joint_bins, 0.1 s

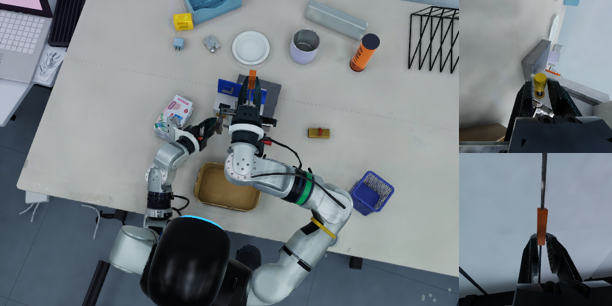R joints -107 -45 56 -18 -69 -15 79, 361 -5 382, 99 15 -2, -15 99 1, 13. L joints -22 -2 18 -8 -104 27 54, 367 86 73, 80 -40 -44, 48 -1 88, 20. Camera -1 -63 1130, 27 8 -96, 26 -96 0

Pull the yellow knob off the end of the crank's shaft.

133 128 130 122 124 131 130 0 124 146 128 132 130 137 129 10
